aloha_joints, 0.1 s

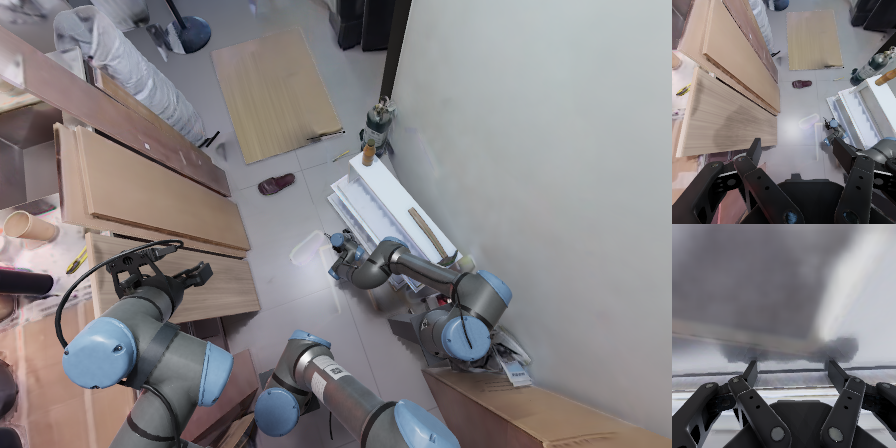R joints -58 -226 -21 -33 66 -69, 555 -210 6, 8 -43 -90, 98 20 -1, 88. L joints -45 -54 -110 -84 71 41, 376 335 1185, 48 2 -88, 0 -100 -2, 87. Camera 188 39 1847, 26 -9 -96, -33 -94 0
[-0.791, -0.945, -1.919, -1.466, 1.242, 0.712, 1.00, -1.017, -3.945, -0.372, -0.568, 1.157, -1.197, 1.00]

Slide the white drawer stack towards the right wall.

[-0.791, -0.945, -1.919, -1.466, 1.242, 0.712, 1.00, -0.991, -3.891, -0.465, -0.542, 1.159, -1.165, 1.00]
